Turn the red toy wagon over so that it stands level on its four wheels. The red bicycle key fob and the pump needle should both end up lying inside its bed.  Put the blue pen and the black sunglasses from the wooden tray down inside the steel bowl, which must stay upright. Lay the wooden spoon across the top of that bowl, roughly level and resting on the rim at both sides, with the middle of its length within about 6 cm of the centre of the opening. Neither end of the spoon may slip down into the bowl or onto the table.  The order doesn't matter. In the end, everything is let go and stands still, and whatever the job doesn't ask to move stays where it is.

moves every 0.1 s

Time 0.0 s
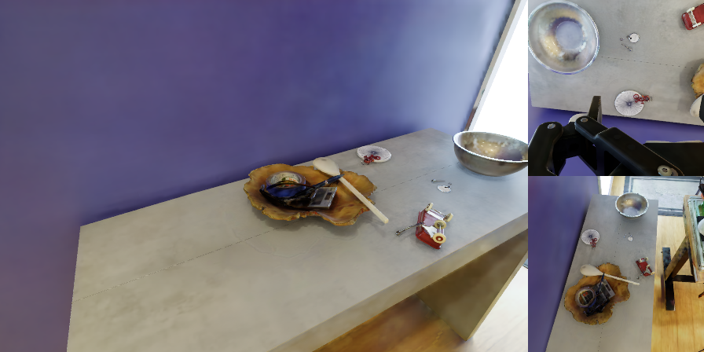C533 R623506399496599511417503445088e693432293

R496511493501492498500
R491522486503484497500
R487531481505478495500
R487534479506474494500
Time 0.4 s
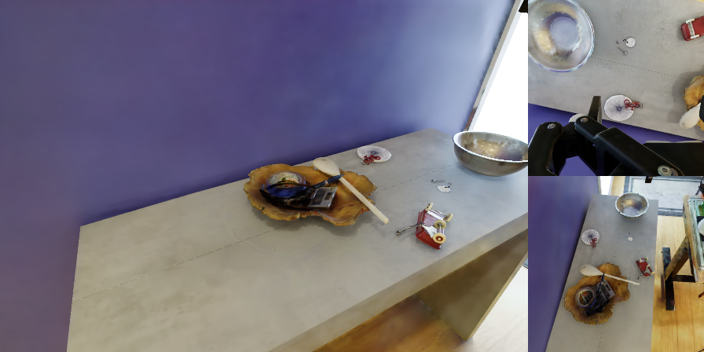C533 R620511396497599511423505436088e693432293

R489533478507473494500
R491531479507472495500
R492529480508472495495
R492528481508472495495
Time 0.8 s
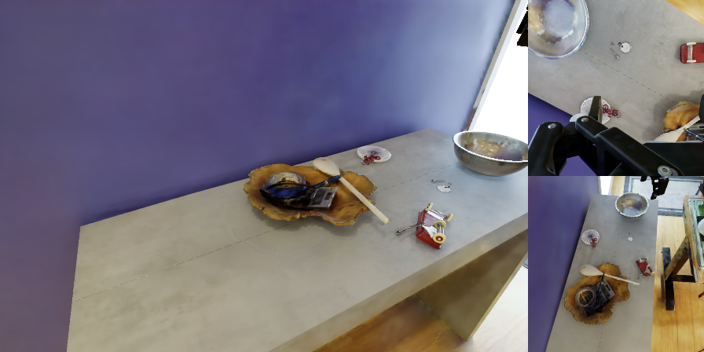C533 R615523388500599515447513416085e695432293

R492527481508472495495
R492526482507472495500
R492526482507472495500
R492526483507472495500
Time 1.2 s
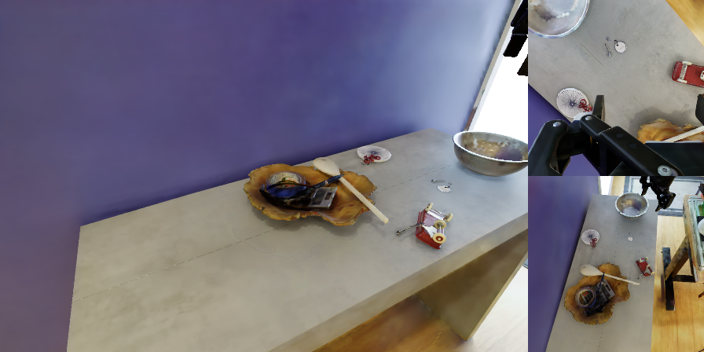C533 R612531383501598519469519407083e697432294

R491526483507472495500
R490526483507472495500
R489526484507472495500
R489527484507472495500
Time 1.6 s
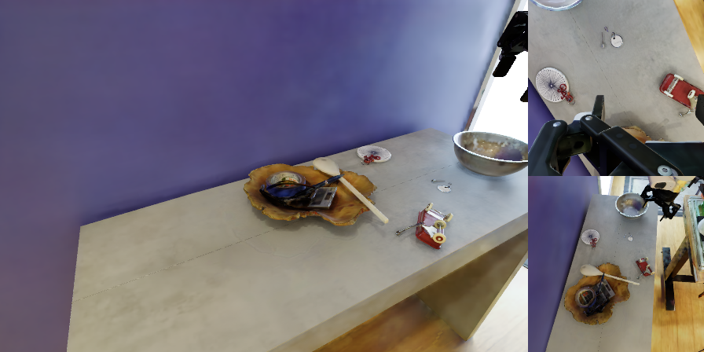C533 R609539377500597525496525403083e698432294

R488528484506472495495
R487529484506472495495
R487529483506472495495
R486529483505472495500
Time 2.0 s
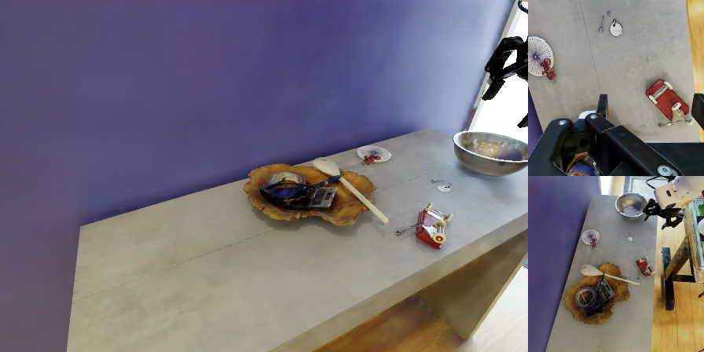C533 R606548372498595530524530408077e696432296

R486531482505472495500
R485531482505472495500
R484534482505472495500
R484536482505472494500
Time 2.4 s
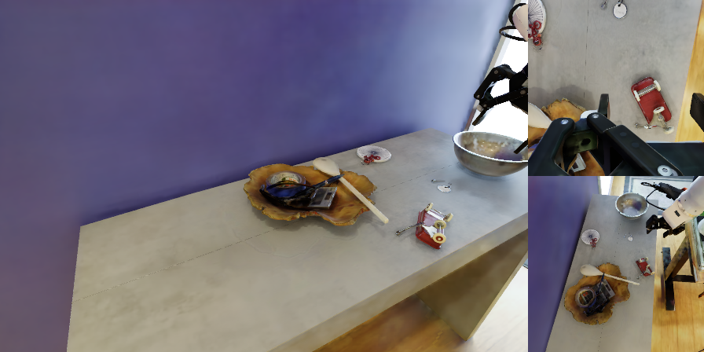C533 R601558365494593535553533422075e689430300

R484538483504472494500
R483541485504474495500
R483544487503477495495
R482546488502479496495
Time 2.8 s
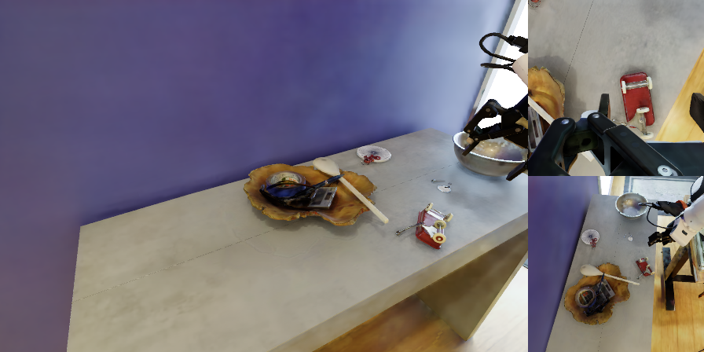C533 R599570360491591540575533443072e678429305

R483533492499487498500
R482531497497492500500
R482528502498495501500
R483527504498496501500
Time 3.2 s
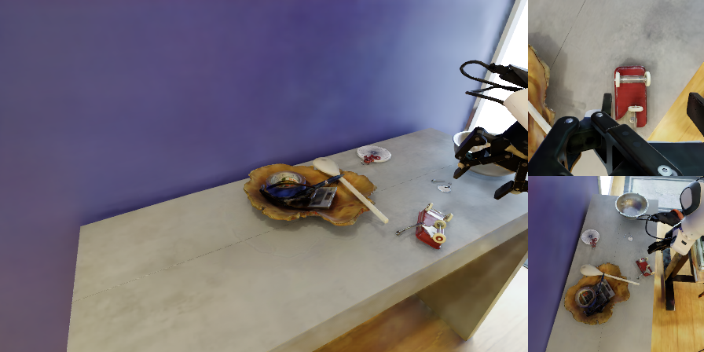C533 R597579359488591539582531452070e667429316

R486521504
R487518506
R489516507
R491514508
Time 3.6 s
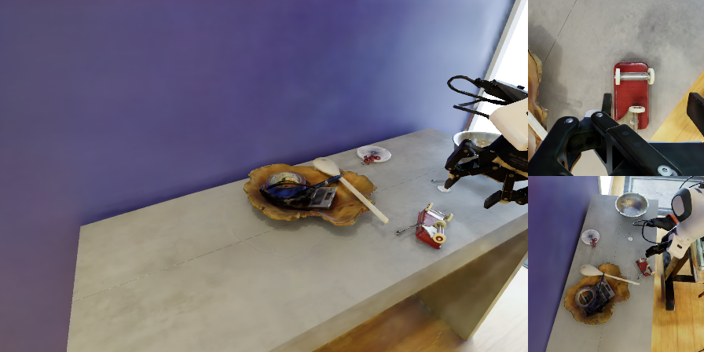C533 R595585360488592537583530453070e662431327

R492513508
R493511509
R493510509
R494510509
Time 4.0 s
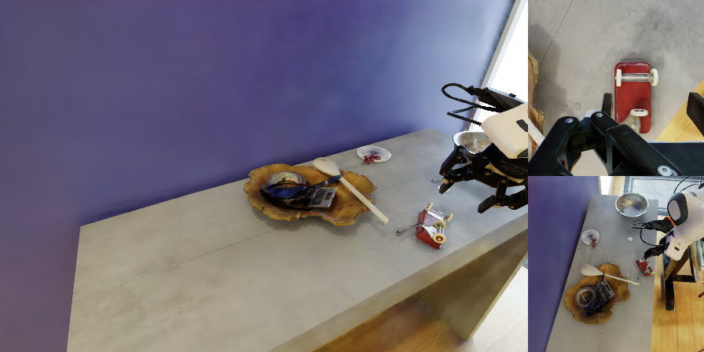C533 R594588360488592536583530453070e660433332

R495510509
R495507508
R496505507
R496502507
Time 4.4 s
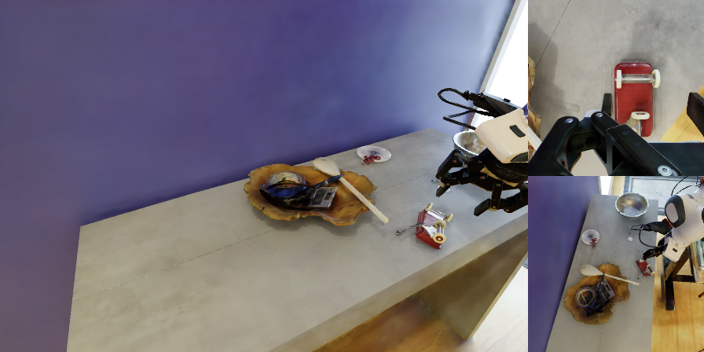C533 R593590361488593536583529452070e658434336

R497500507
R497500507
R498499506
R498500505
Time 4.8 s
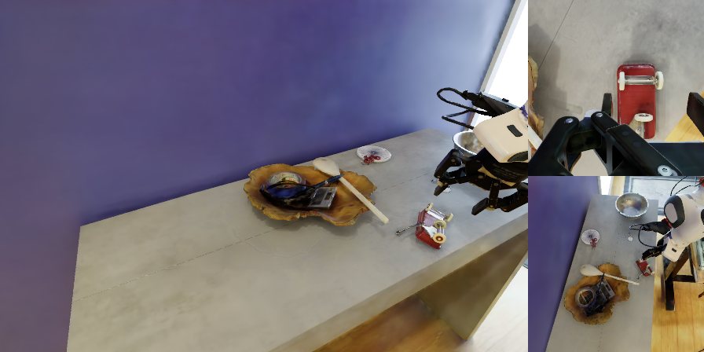C533 R593590362488592537583530452070e658434336

R499500503
hold
hold
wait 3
R499510503
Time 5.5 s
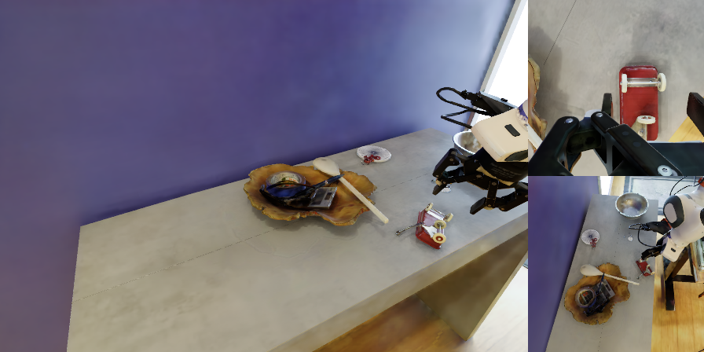C533 R592590363487592537582531452070e658435338

R497518506501499500500
R496523506500498500500
R495525505
R494523503
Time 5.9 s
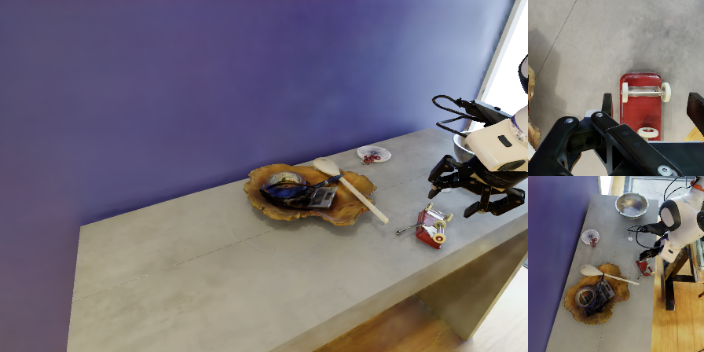C533 R593595365487591539583532454070e656437343

R494520503
R495516502
R496513501
R496511501
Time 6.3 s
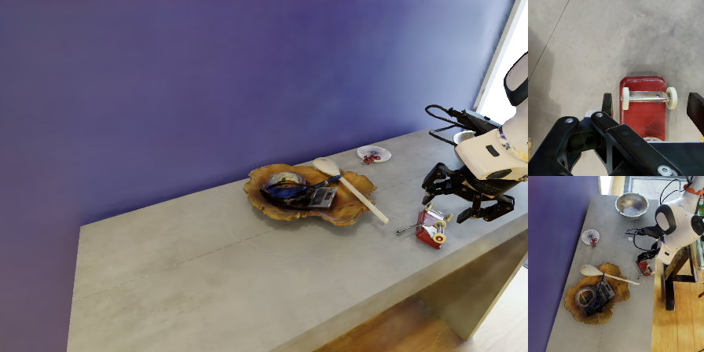C533 R592600367487592537583531453070e653442350

R497509501
R497508500
R498507500
R498505499
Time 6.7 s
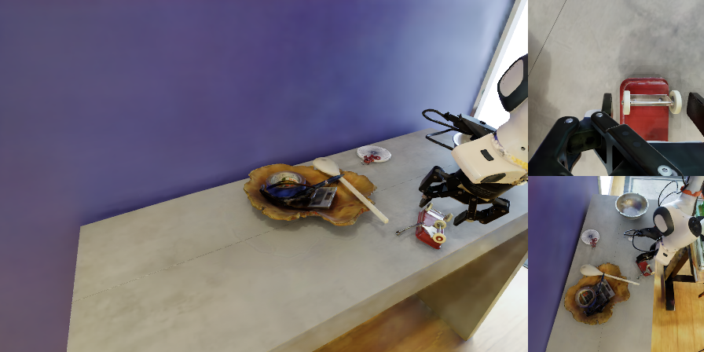C533 R591602367487592537583531453070e652443352

R498503499
R498501498
R499500498
R499500498
R499500498
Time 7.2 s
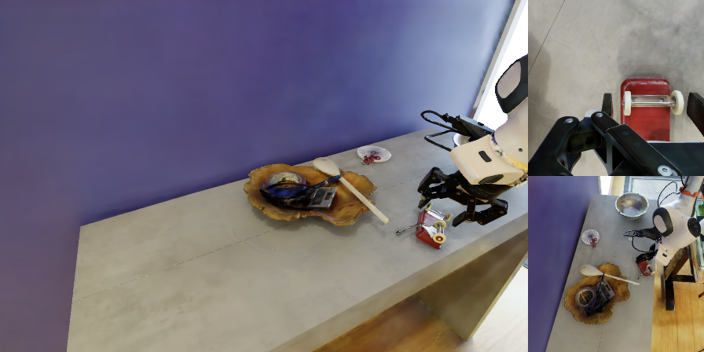C533 R591603368487592537583531453070e652444353

hold
hold
hold
hold
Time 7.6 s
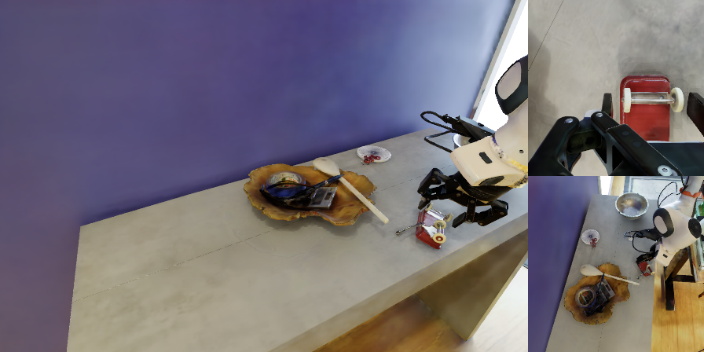C533 R591603367487592537583531454070e651444353

R501500501500500500460
R501500501500500500460
R500500500500500500460
R500500500500500500460
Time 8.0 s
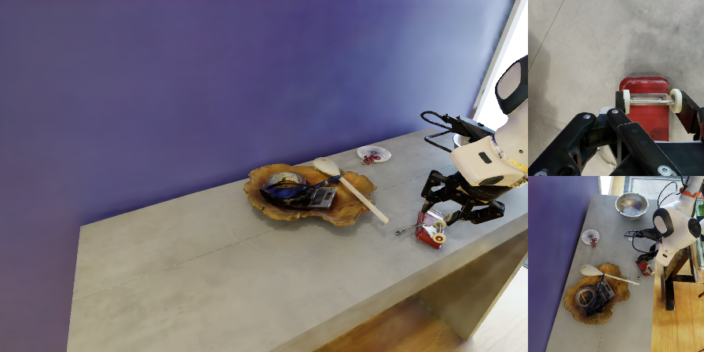C533 R591603367487592537583531454050e651444353

R500500500500500500460
R500500500500500500460
R500500500500500500460
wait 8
R499487497497500495490
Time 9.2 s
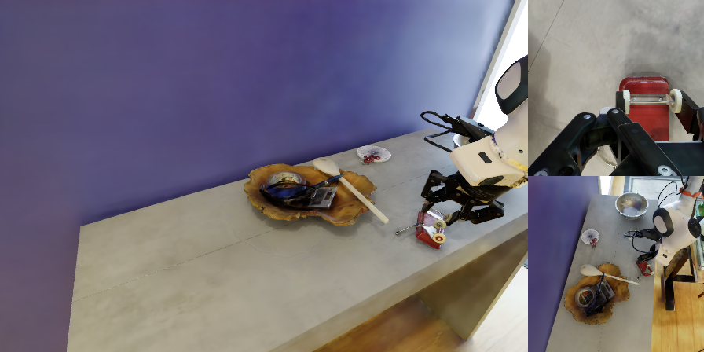C533 R591603367487592537583531454049e651444353

R499476495494500489490
R498474494494499490490
R495464494493498489490
R497469495495497492490
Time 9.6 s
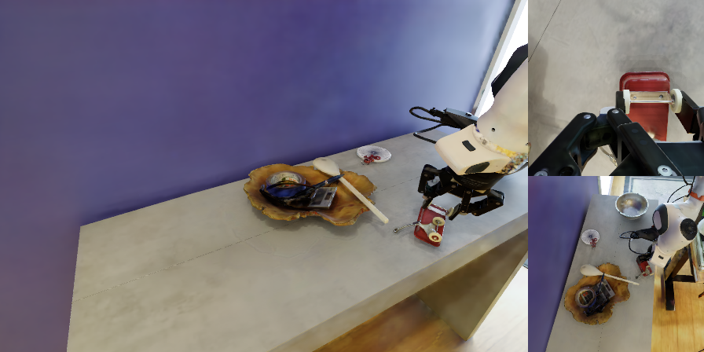C533 R589598366498595531585518450049e653441348

R500463493493497489490
R508464503493498488490
R515463513493498486490
R521473527496498490490
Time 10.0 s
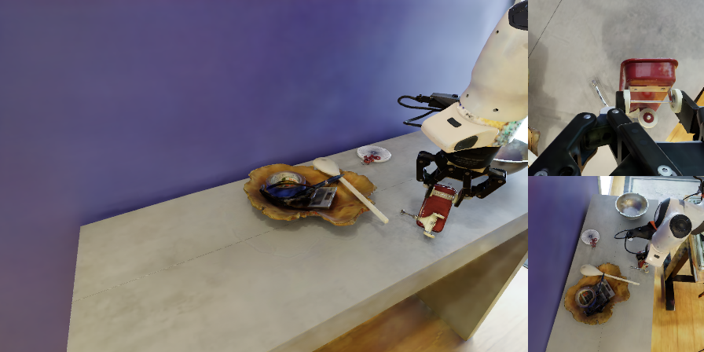C533 R590589366510597524586504449049e656437342

R523484537498498495490
R523493541
R524499540498500499490
R516499528
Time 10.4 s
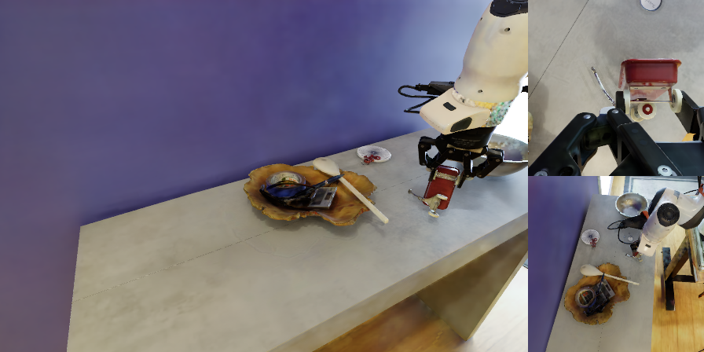C533 R597587378514596523586500449049e659436341

R512499525
R508499523
R507500524
R504499519499498502490
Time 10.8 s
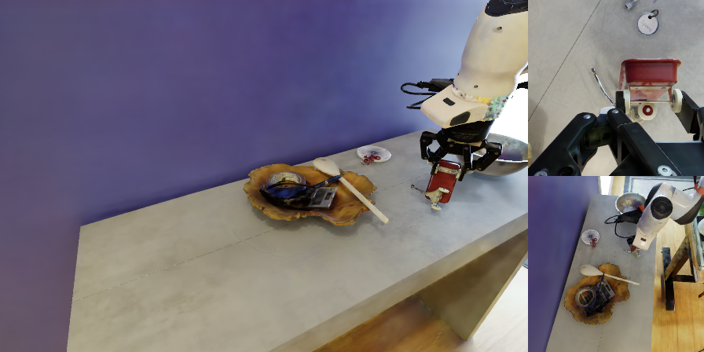C533 R601588384515596523585499448049e661436342

R502500517499498502490
R501500515499498502490
R500501514499497502490
R500501514498497502490
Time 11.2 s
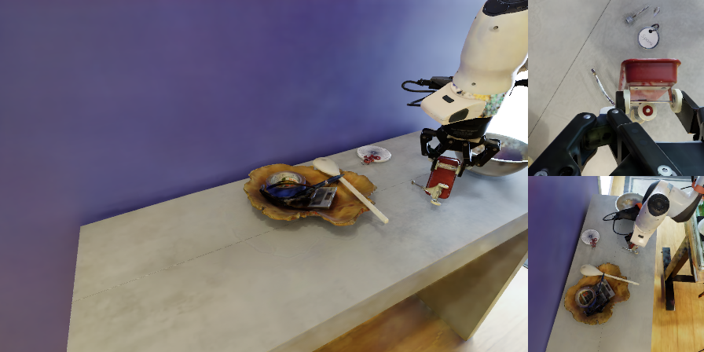C533 R603588388515596523585499447049e661436343

R500502513498497502490
R500502513498498502490
R500502513498498503490
R499501512499498503490
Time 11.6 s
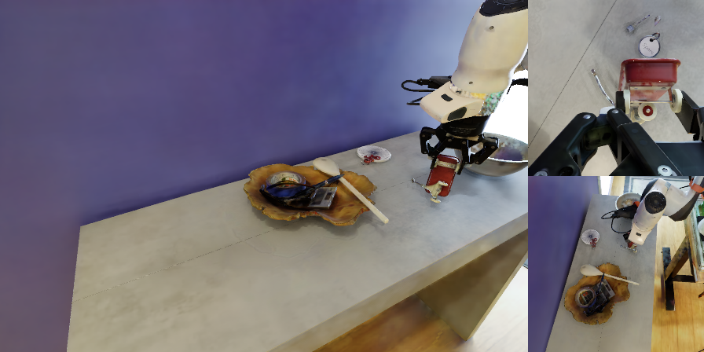C533 R604588391516596523585499447049e662436345

R498501509499497503490
R497500506499497502490
R496500504498498502490
R496500504498498502490
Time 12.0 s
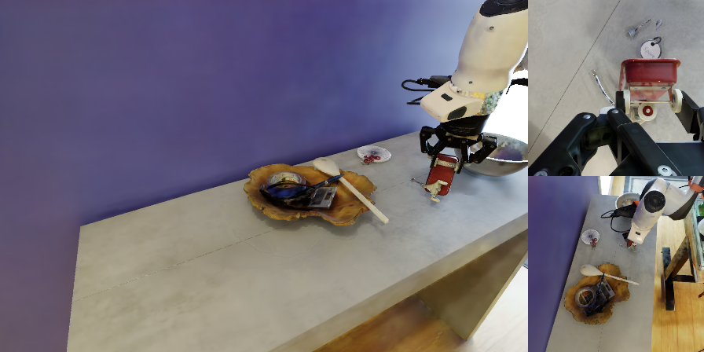C533 R604588392515596523585499448049e662437345

R496500504498498502490
R497500502499498502490
R498501501
hold
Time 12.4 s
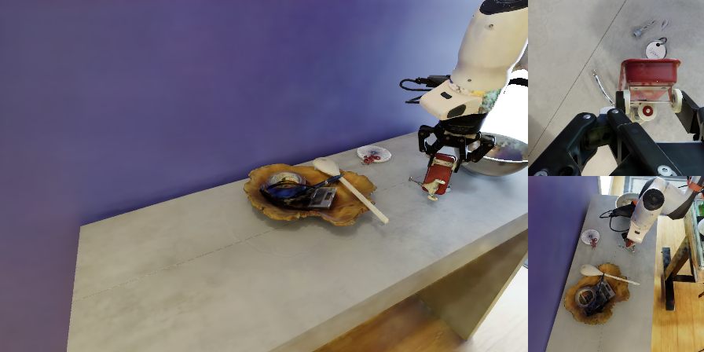C533 R603588393513597523586500449049e662437346

hold
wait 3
R498504496
R497510493
R494513489502500499490
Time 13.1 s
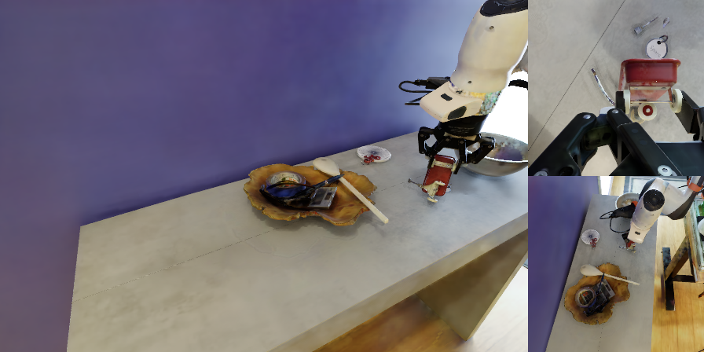C533 R603589392513597522587500450049e662437346

R492515486503501499490
R488511483504502498490
R487507482505502497490
R488506478506502495490
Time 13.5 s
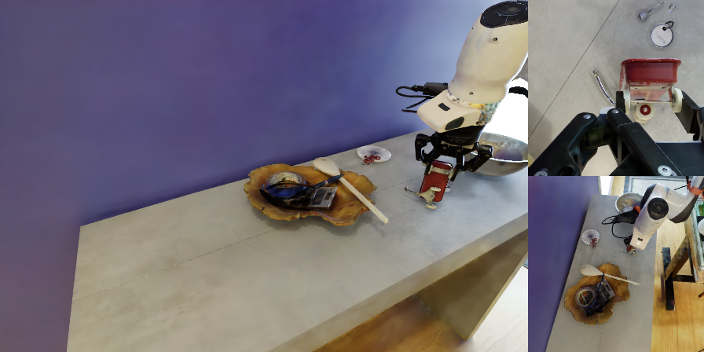C533 R600591389513596525587501451049e660438348

R489507475507502495490
R488509471510503493490
R489511469512503492490
R487517466515503490490
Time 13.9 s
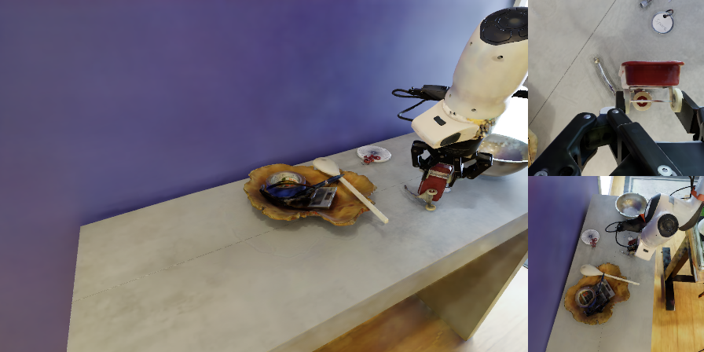C533 R595590382519591536587501451049e654439345

R486523465518503488490
R488531468518503488490
R491536472517503489490
R495537480514504490490
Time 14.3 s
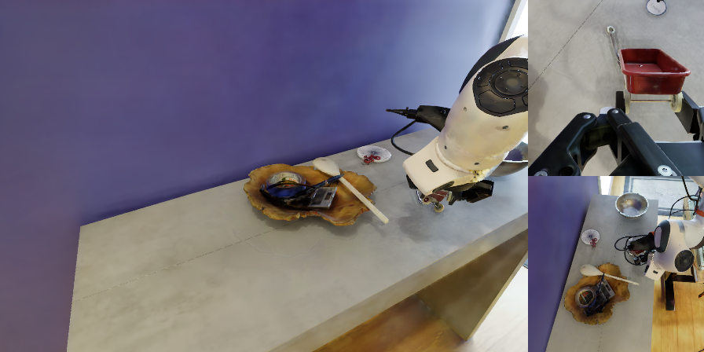C533 R591596371528581551588500452049e642446346

R496527493511503493490
R495520501510503495490
R495514505510502497490
R496511504510502498490
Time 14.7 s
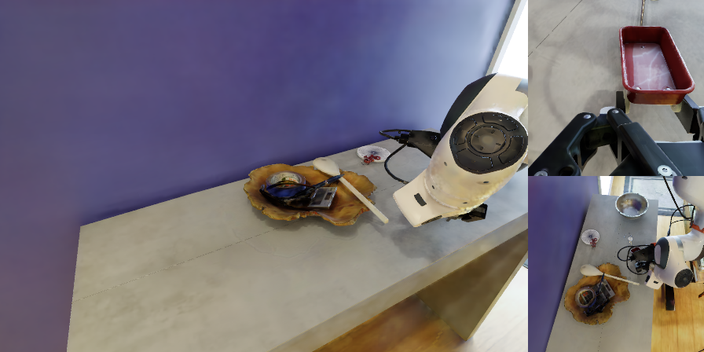C533 R591603369533577554587497450049e633453349

R496509502510502498490
R496507501509501498490
R496507500509501498490
R496509500508501498490
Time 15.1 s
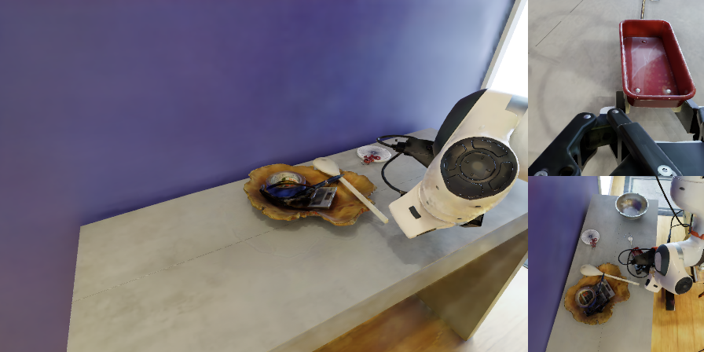C533 R590605369536573558587497450049e629457349

R496510500508501499490
R496509500506501500490
R496507500505501501490
R497505500504501501490
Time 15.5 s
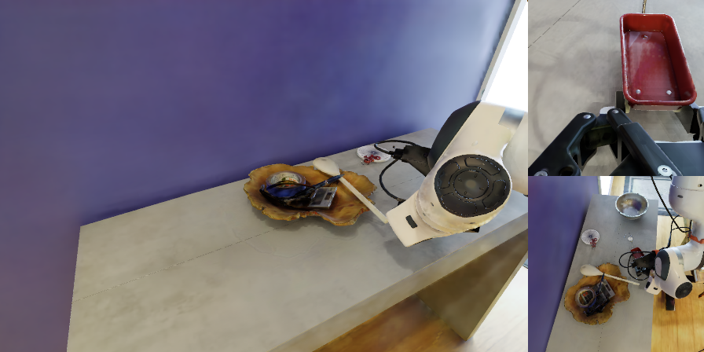C533 R590607369538570561586497450049e626460349

R497502501504501501490
R498501501504500501490
R498500501504500501490
R498500501503500501490
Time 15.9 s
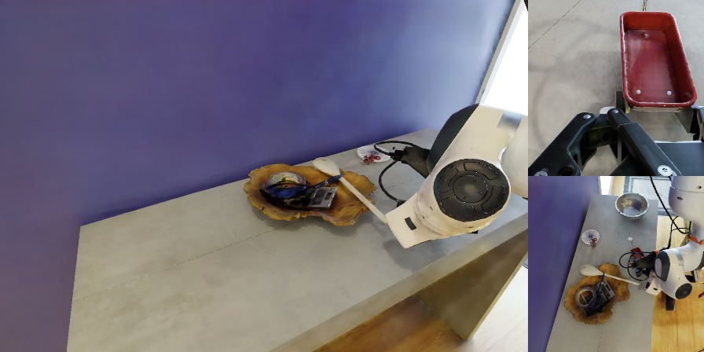C533 R590608369537569561586498449049e625461349

hold
hold
hold
hold
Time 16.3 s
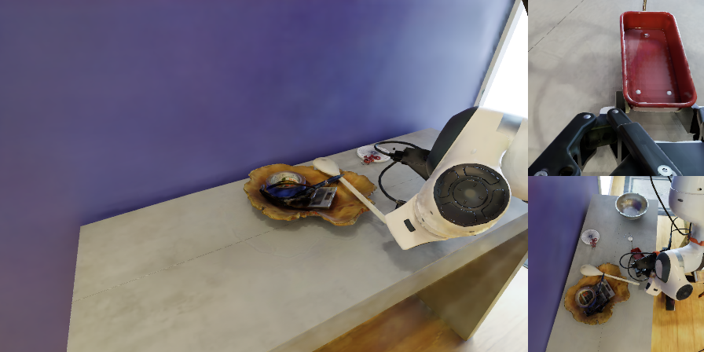C533 R589608369537569563586500449049e625462349

hold
R501499500500500500519
R501498500500500500519
R500498499500500500519
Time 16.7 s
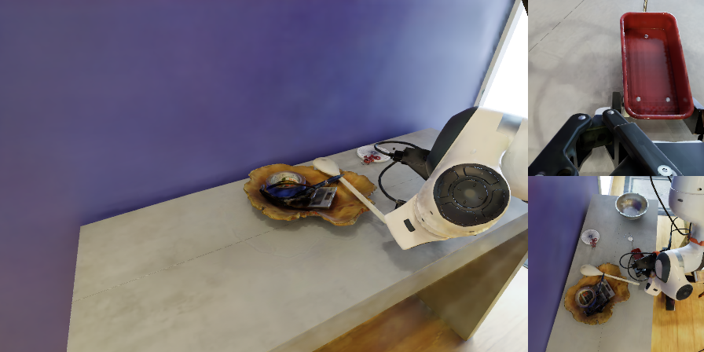C533 R589608369537569563586500449060e625462349

R500497499500500500512
R498484496
R497470492
R495458495499501501500
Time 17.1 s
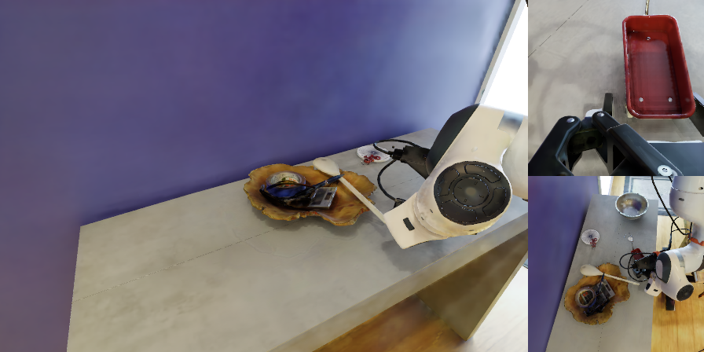C533 R587606368536569563586501449068e626460348

R497449499498503502500
R500452514494505505500
R504458526491506507500
R506469535488507510500
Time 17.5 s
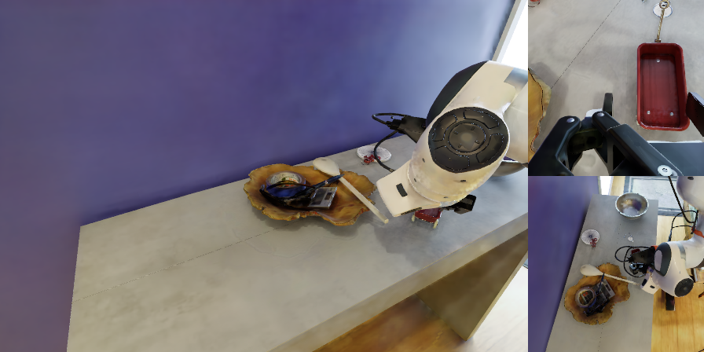C533 R583595373534573559583505445068e633453346

R507476539487508511500
R507480538487508512500
R505482536487508512500
R503484534487508512500
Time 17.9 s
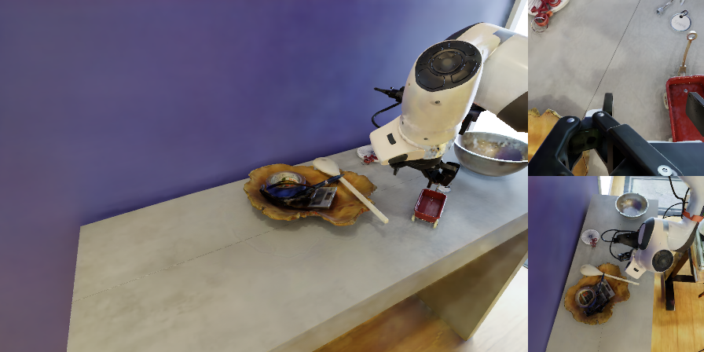C533 R583590385530582549578509438068e642447349

R502485534487508513500
R500487535488508513500
R498488538488508513500
R496491539489508513500
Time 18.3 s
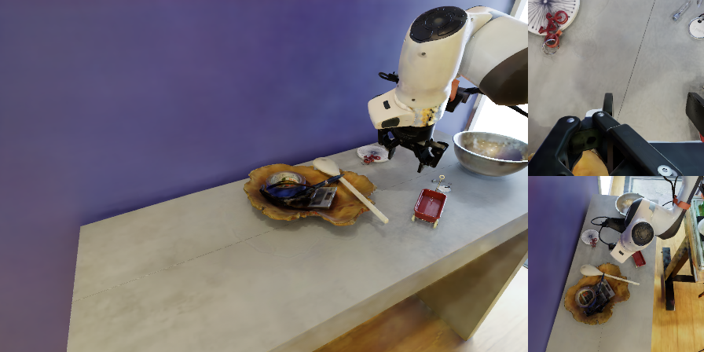C533 R584588397524590538570511429068e649445353

R494494540489508513500
R493498540490508513500
R491502539489508512500
R489507539489508512500
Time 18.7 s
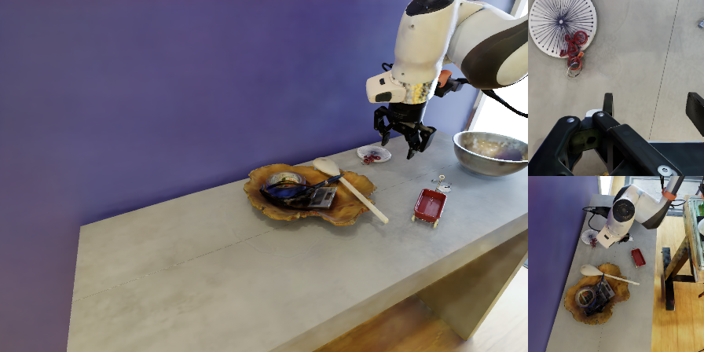C533 R583586412515595527559513421068e653447358

R488511540490508512500
R487514541490508513500
R487515541491508513500
R487515539491508512495
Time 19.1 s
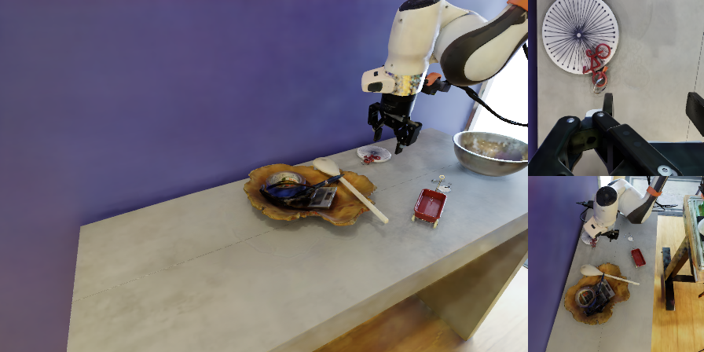C533 R582589423509598520551513415068e655451365

R487513536493507511500
R487510530494505510500
R488506520495503508500
R489504516496502507500
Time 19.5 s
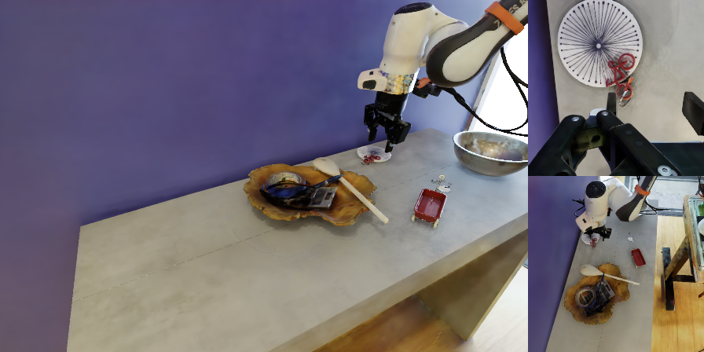C533 R581594433502599514543512410063e656458372

R490502514496501506500
R490501513496501506500
R492500513496501506500
R492500512497501506500
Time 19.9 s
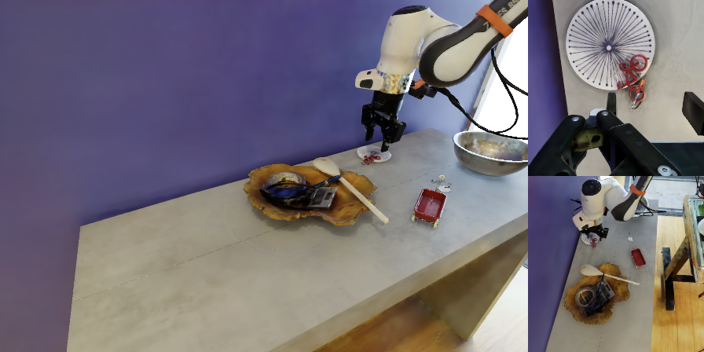C533 R580595437500599512540511409063e657460375

R493500511497501506500
R492500510497501506500
R492499509497500506500
R492498507497499505500
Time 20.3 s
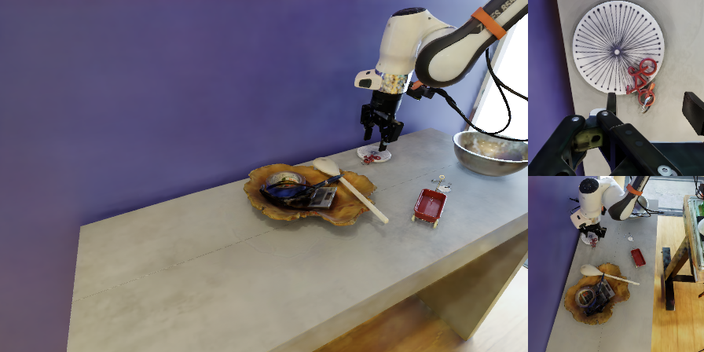C533 R580596440499599511537511408063e657462376

R493497504498499505500
R493496502498499504500
R494496501498499504500
R494496500498499504500
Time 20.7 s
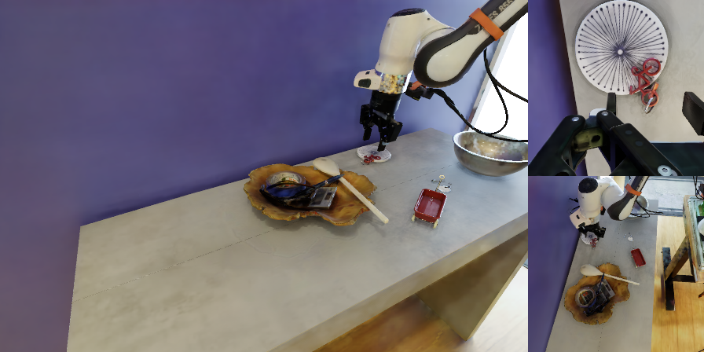C533 R579596440498599511537511408063e657463377

R494496500498499504500
R495496501499499503500
R497498501
hold
